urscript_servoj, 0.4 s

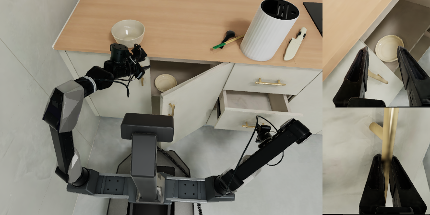R joints -54 144 -29 -72 43 56, 325 -575 -151, 87 -1 -49, -49 1 -87, 10. L joints -30 112 -92 5 -8 25, 435 48 194, 70 -57 -43, -71 -62 -34, 37. Camera -172 -39 797, 53 1 -85, 5 -100 2
servoj([-0.9457, 2.5071, -0.5105, -1.2480, 0.7506, 0.9783]) # right
rq_move(230) # right
servoj([-0.5221, 1.9583, -1.6011, 0.0913, -0.1321, 0.4383]) # left
rq_move(166) # left

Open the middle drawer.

servoj([-1.1204, 2.4521, -0.3739, -1.1701, 0.8437, 0.7880]) # right
rq_move(255) # right
servoj([-0.4494, 1.8866, -1.7484, 0.2499, -0.1858, 0.4651]) # left
